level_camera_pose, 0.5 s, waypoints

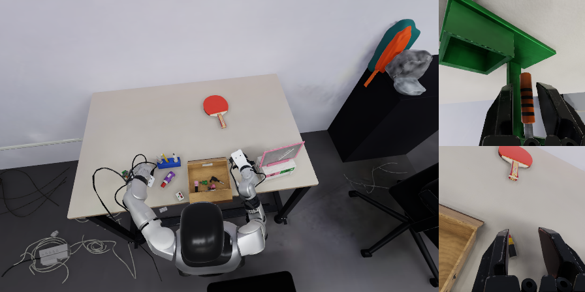R 83 926 532, -18 44 88, 87 -34 35, 30. L -437 1008 462, -63 76 17, -26 0 -96, 23. Camera 1051, -1 84 54, 100 1 0
R521732383482544588587466535030 L391752366437576517474500404023

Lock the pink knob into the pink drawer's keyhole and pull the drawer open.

R513736372462560571570469564030 L397744364437576516474499403024
